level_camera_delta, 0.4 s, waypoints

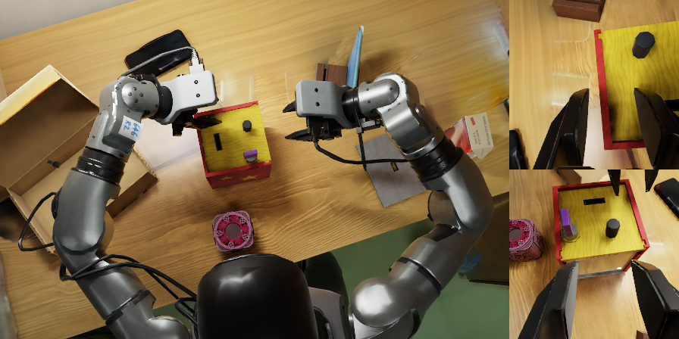R 57 747 220, -78 62 -5, -6 0 100, 36. L -68 784 253, 68 72 14, 14 6 -99, 31. Camera 942, 0 98 19, 100 0 0

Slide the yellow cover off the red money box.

R500500500500500500499 L504506507496493487499
